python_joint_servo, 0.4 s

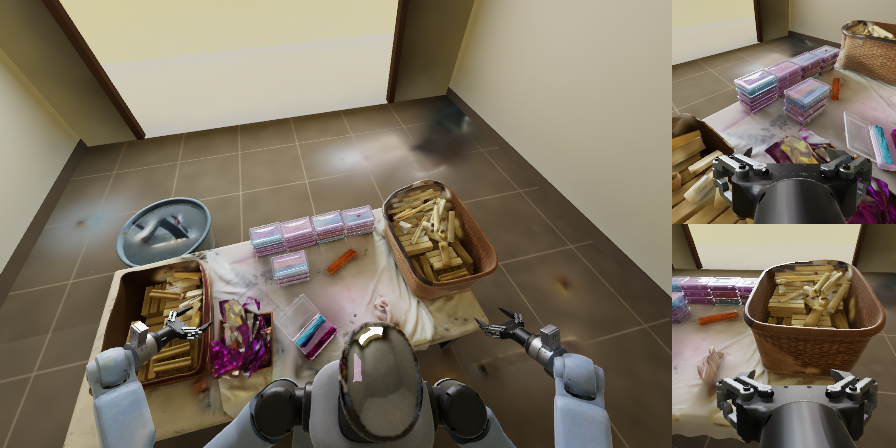R joints -131 52 110 122 53 -34 -51, 293 -456 266, 76 31 -58, 36 -93 -2, 103. L joints 127 -39 -111 -94 -43 22 73, 296 565 263, 70 -40 -59, -50 -87 0, 103. Camera -62 59 1238, 62 2 -79, 0 -100 -2
right.servo_j([-2.286, 0.903, 1.925, 2.124, 0.931, -0.591, -0.883])
right.gripper.move(0.103)
left.servo_j([2.212, -0.687, -1.933, -1.648, -0.749, 0.386, 1.277])
left.gripper.move(0.103)

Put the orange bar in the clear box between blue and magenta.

left.servo_j([2.208, -0.625, -1.905, -1.631, -0.778, 0.381, 1.260])
